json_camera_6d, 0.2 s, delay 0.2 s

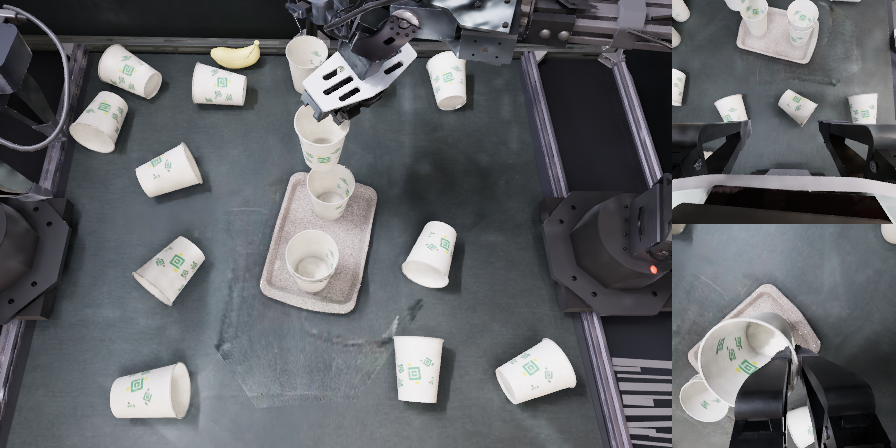R 5 -145 636, -30 26 92, 75 -54 39, 2. L -297 -64 485, 44 35 83, 4 91 -40, 63. Camera 711, 5 -40 -92
{"right": {"position": [0.005, -0.145, 0.636], "rotation": [-0.593, -0.804, 0.033, 0.748, -0.536, 0.390], "gripper": 0.002}, "left": {"position": [-0.297, -0.064, 0.485], "rotation": [0.897, -0.213, -0.387, 0.042, 0.913, -0.405], "gripper": 0.063}}

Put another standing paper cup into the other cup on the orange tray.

{"right": {"position": [0.013, -0.127, 0.634], "rotation": [-0.648, -0.762, 0.013, 0.699, -0.588, 0.408], "gripper": 0.000}, "left": {"position": [-0.297, -0.064, 0.485], "rotation": [0.897, -0.213, -0.387, 0.043, 0.914, -0.404], "gripper": 0.063}}
